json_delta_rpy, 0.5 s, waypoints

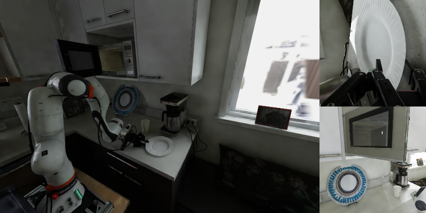R 479 -214 32, 41 -80 -44, -20 39 -90, 37. Camera -152 -677 648, 82 44 -36, 47 -89 -2

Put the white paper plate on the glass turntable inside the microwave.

{"arm": {"position": {"x": -0.1, "y": -0.5, "z": -1.8}, "rotation": {"roll": 0.7, "pitch": 0.4, "yaw": 0.1}, "grip": 0.41}}
